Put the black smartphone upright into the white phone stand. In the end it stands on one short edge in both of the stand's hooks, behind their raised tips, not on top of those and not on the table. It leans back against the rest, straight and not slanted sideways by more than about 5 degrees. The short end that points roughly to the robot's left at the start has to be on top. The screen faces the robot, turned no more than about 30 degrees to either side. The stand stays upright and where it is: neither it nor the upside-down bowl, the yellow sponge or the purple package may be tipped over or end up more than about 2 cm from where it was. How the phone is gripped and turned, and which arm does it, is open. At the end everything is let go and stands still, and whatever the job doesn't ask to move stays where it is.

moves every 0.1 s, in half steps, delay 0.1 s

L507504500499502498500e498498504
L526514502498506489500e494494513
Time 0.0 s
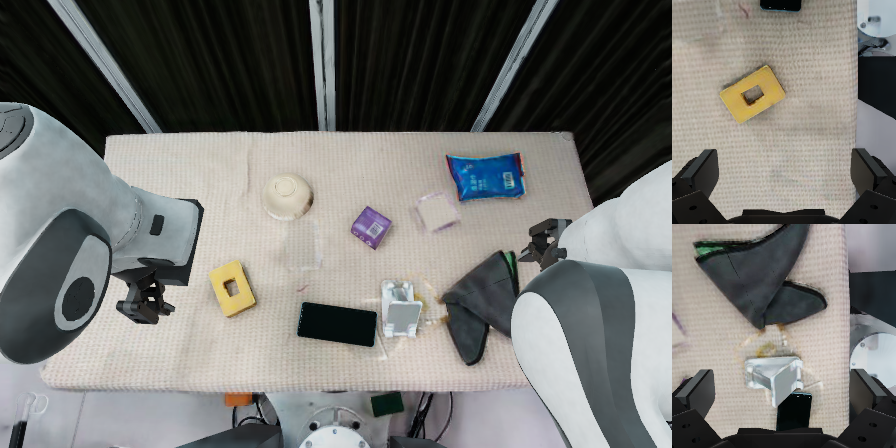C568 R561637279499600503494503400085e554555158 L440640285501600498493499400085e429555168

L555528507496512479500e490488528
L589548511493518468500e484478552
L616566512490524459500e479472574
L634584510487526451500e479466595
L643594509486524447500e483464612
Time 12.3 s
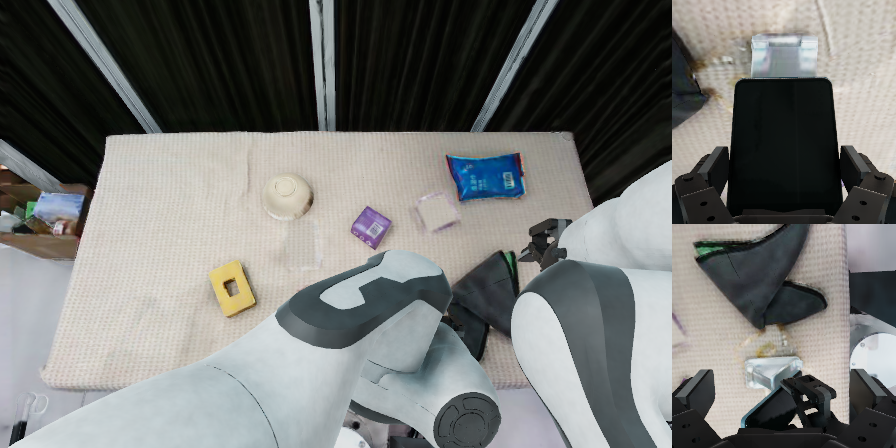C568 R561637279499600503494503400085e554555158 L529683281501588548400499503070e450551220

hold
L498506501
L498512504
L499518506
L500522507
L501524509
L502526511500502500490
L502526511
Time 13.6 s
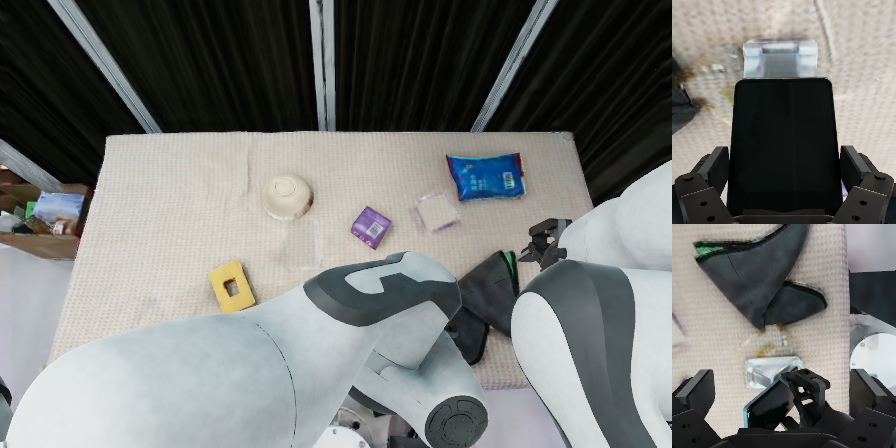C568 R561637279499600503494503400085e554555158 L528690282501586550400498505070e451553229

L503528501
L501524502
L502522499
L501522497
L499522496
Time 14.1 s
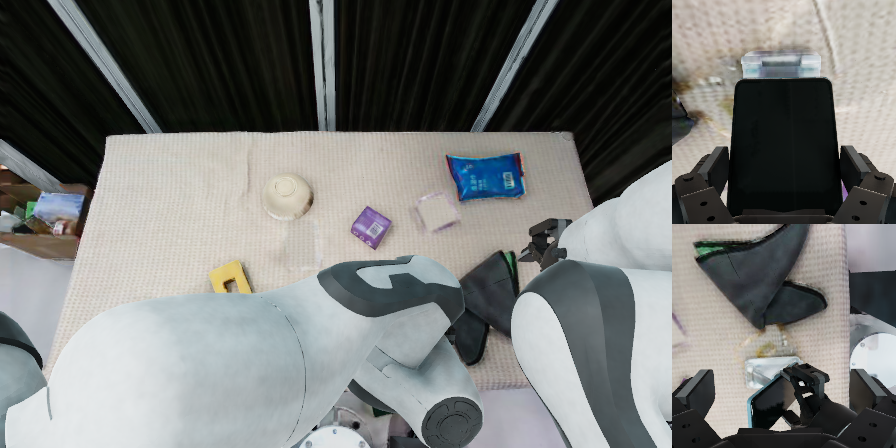C568 R561637279499600503494503400085e554555158 L528694282501587550400499505070e452555234

L499524496
L499518498
L500514500
L499508503
L499506503
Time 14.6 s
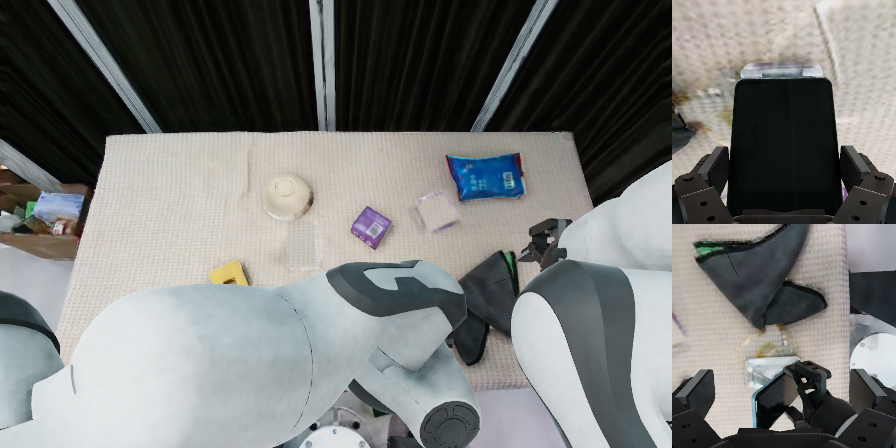C568 R561637279499600503494503400085e554555158 L528697281501587550400499505070e453557236

L499506503
L499504503
L499504503
hold
hold
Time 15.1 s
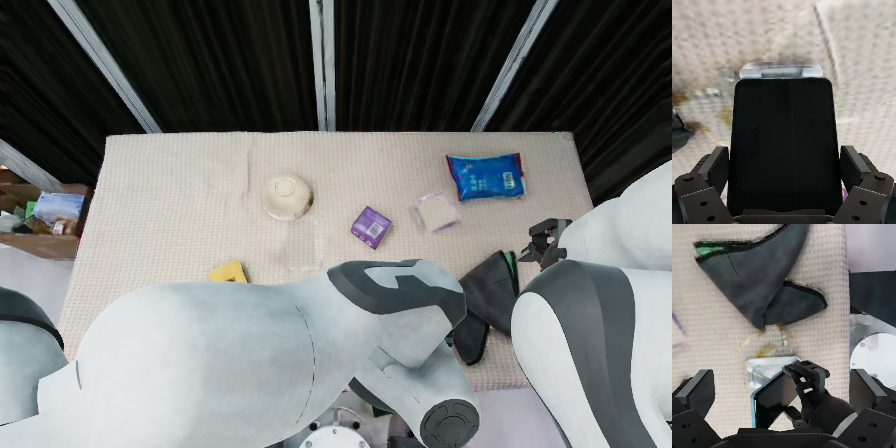C568 R561637279499600503494503400085e554555158 L528697281501587550400498505070e453557236

hold
L501504497
L501506494
L501506494
L499506496
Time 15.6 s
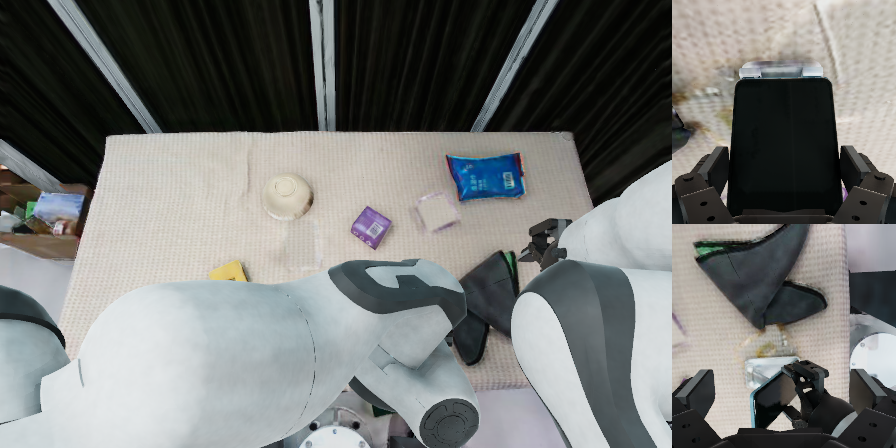C568 R561637279499600503494503400085e554555158 L528698281501587550400498505070e453557237

L499506496
L499506496
L499506496
L498506494
L498506494
L498506494
L498506494
L498506494
L498506494497500499515
L498506494497500499515
L498506494497500499515
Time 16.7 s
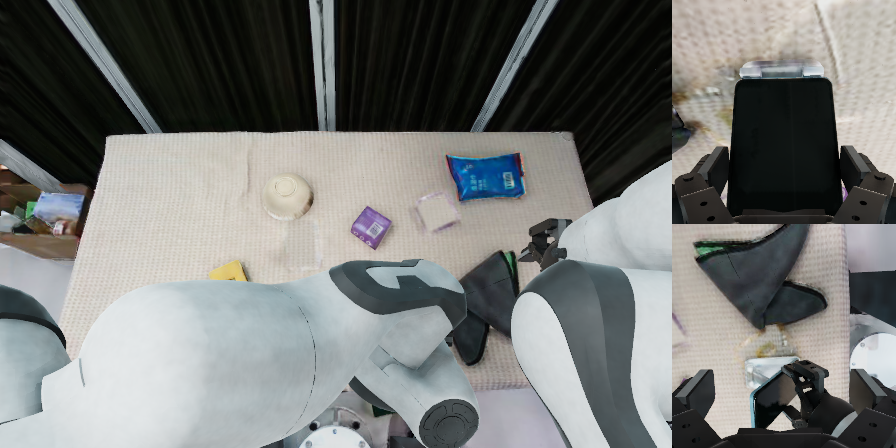C568 R561637279499600503494503400085e554555158 L528698281501587550400499505073e453557237

L499502496498502501508
L499496503
L500490507
L499488510
L499488510
L498488508
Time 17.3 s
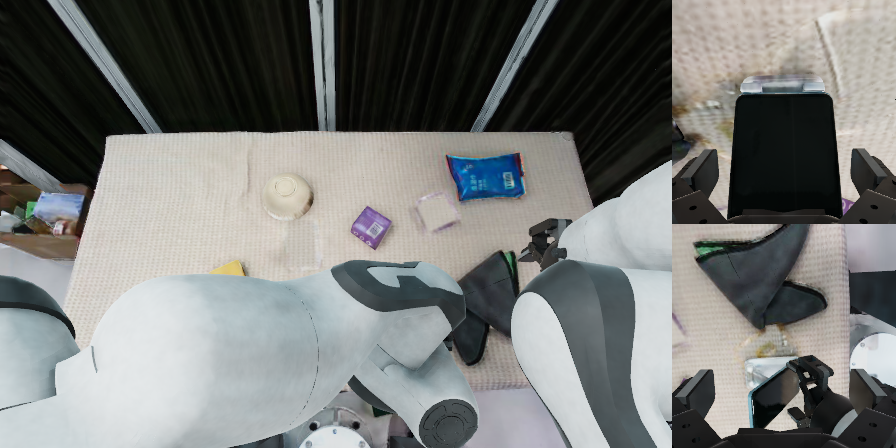C568 R561637279499600503494503400085e554555158 L528700280501588548400499505085e454558238

L499490506
L498492504
L498486497
L495480489
L493462476
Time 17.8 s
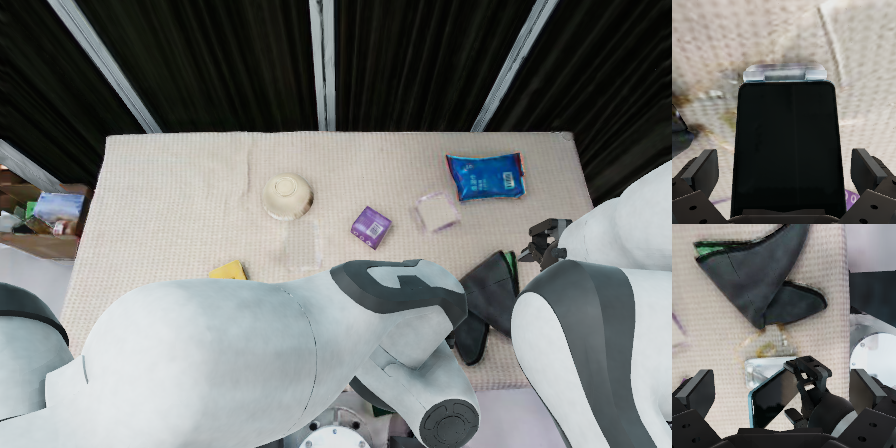C568 R561637279499600503494503400085e554555158 L529698281502587550400499506085e453557236

L491446461
L488428450
L485416445
L478420449
L474428457507498503500
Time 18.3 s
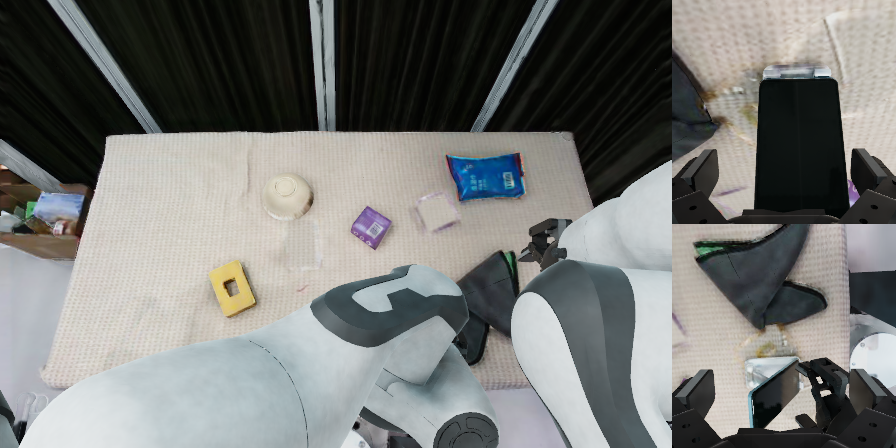C568 R561637279499600503494503400085e554555158 L531688275503588547400500506085e452552224

L472448468505498504500
L472464473
L477482479
L481496482
L483506485
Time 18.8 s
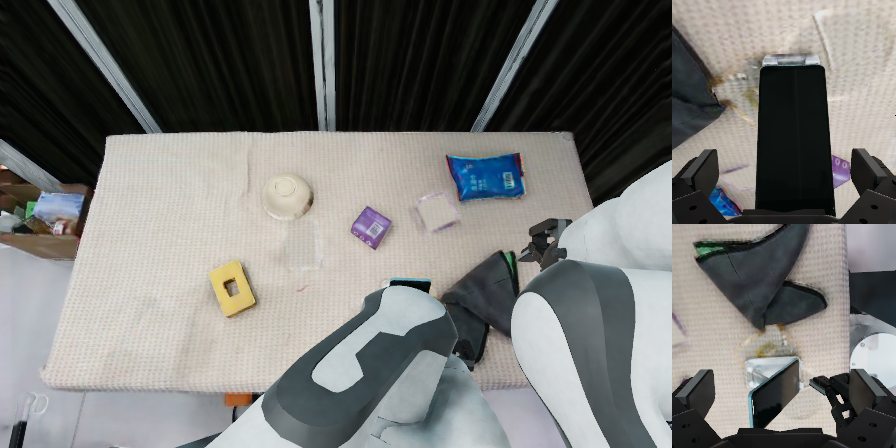C568 R561637279499600503494503400085e554555158 L530678271503586550400499506085e449549205

L486512486
L488512486
L489512488
L492510488
L494506492
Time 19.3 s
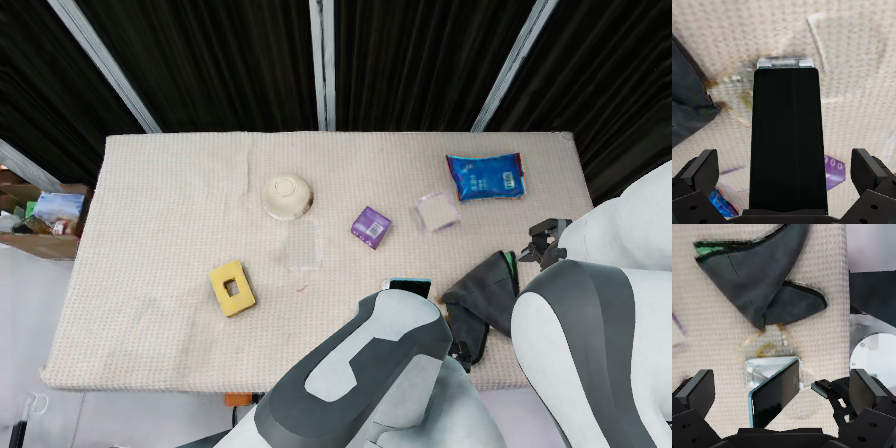C568 R561637279499600503494503400085e554555158 L528678270502587550400499506085e448549204

L498502494
hold
hold
hold
hold
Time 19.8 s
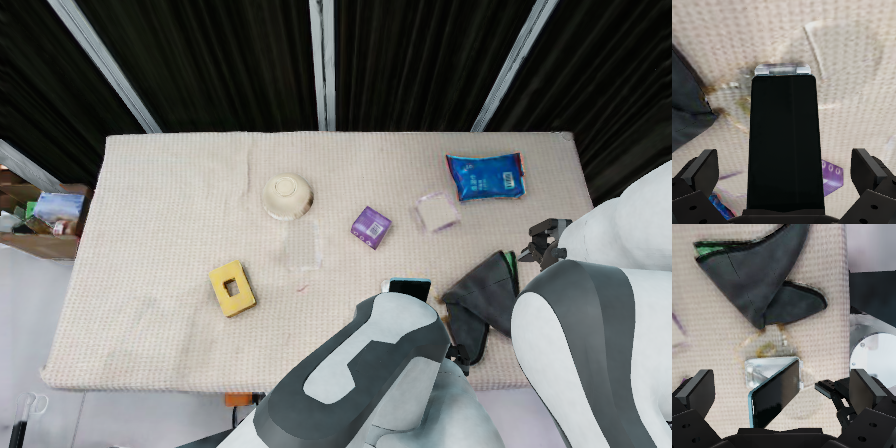C568 R561637279499600503494503400085e554555158 L528679269501587549400498506085e448549203

hold
hold
hold
hold
hold
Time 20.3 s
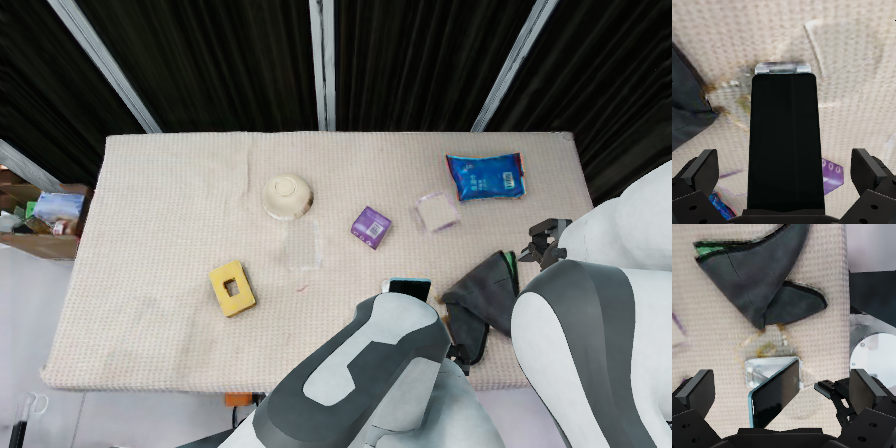C568 R561637279499600503494503400085e554555158 L528678270501587549400498506085e448549203

hold
hold
hold
hold
hold
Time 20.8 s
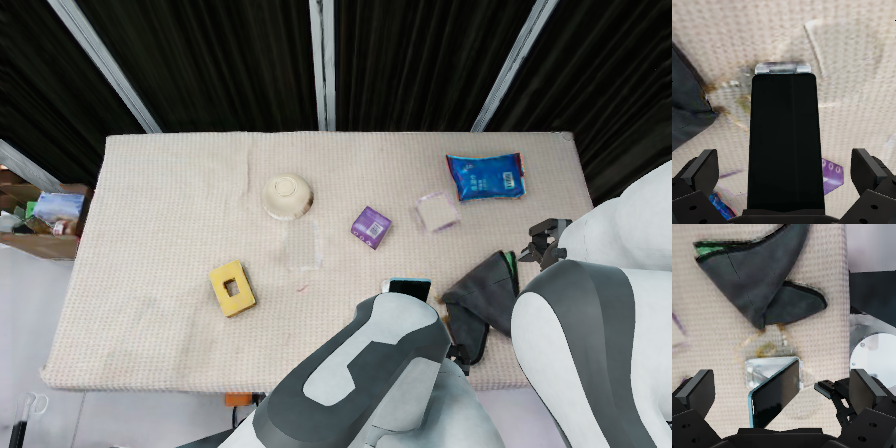C568 R561637279499600503494503400085e554555158 L528678270501587549400498506085e448549203

done
